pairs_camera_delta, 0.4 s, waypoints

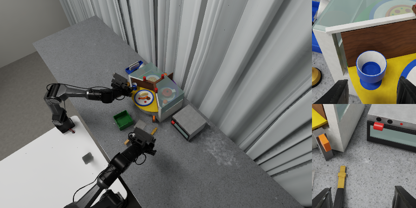R -33 169 910, 43 -25 86, 84 46 -29, 49. L -166 -103 1129, 47 -28 84, 83 47 -30, 44. Camera 1065, 0 -54 -84

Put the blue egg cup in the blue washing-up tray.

R: position x=+0 y=+0 z=+0 grip=+1 | L: position x=+25 y=-12 z=+45 rotation rx=-0.2 ry=-0.2 rz=+0.3 grip=+2
